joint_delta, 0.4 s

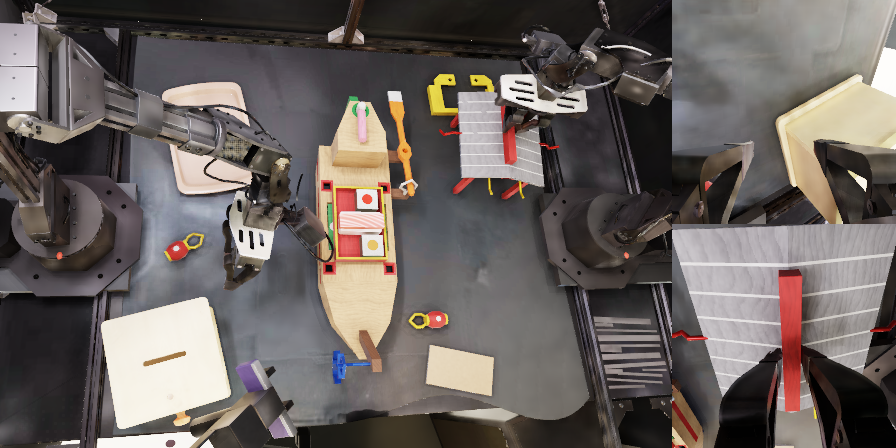R joints -43 -15 35 1 68 53, 171 -271 138, 1 2 -100, -10 -100 -2, 14. L joints 7 5 36 -33 73 24, -78 220 77, -56 23 -80, -83 -6 56, 44. Camera -255 197 861, 31 -18 -93, -4 -98 18

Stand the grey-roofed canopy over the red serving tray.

R500505503497502501486 L517493524596511314501
